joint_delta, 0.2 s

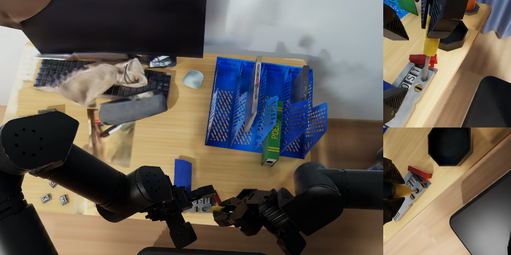R joints -86 -48 103 -133 54 -40 50, 251 -15 125, 13 39 -91, -79 60 14, 22. L joints 59 152 24 -140 13 27 1, 289 44 76, 23 -48 -85, -38 76 -53, 77. Camera 148 61 1071, 34 2 -94, 6 -100 0

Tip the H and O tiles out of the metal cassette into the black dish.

R502500502500501501501478 L505425482539572442462501
